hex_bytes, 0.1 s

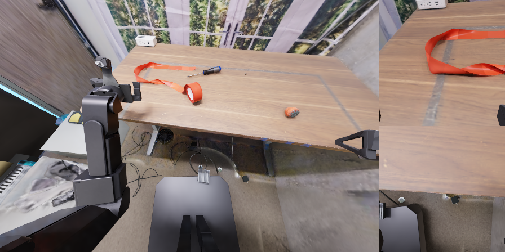R 492 289 110, 4 89 45, 100 0 -9, 99. L -255 279 358, -8 30 95, 99 14 4, 99. Base. Camera 400, 0 86 50, 100 0 0

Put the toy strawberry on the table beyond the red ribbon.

80080080080080080002B80080080080080080001D84080E808
